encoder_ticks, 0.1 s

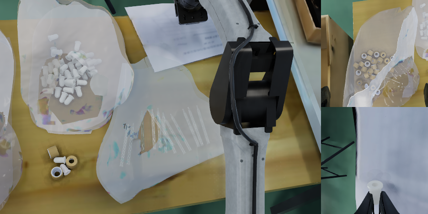R joints 4 148 134 -48 8 84, 611 -238 46, 48 -11 -87, -88 -15 -46, 9. L joints 13 77 99 -83 7 11, 279 291 314, 50 -1 -87, -1 -100 0, 98. Camera 9 -5 707, 44 -20 -88, -9 -98 18
2088,3732,3575,1503,2139,3008,9,2194,2923,3178,1100,2123,2176,98

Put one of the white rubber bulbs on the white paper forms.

2093,3739,3585,1512,2136,3022,6,2194,2923,3178,1100,2123,2176,98
